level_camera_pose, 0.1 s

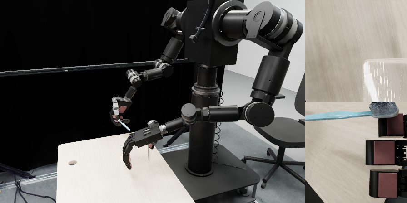R -240 699 1490, -67 33 -66, 25 94 22, 15, tips -22 93 159, -32 118 148, -41 124 111, -38 144 87. L -38 684 1086, -40 53 75, 51 -55 66, 96, tips -36 -92 161, 22 -200 200, 15 -221 173, 6 -239 143. Camera 804, 0 34 94, 100 0 0
R440675623433533434525594522015t500500500i500500500m500500500r500500500 L491671521460553575551445566096t500500500i500500500m500500500r500500500

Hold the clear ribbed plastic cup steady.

R439673620433533434525594522014r500501500 L489669524458553574549445567096m500501499
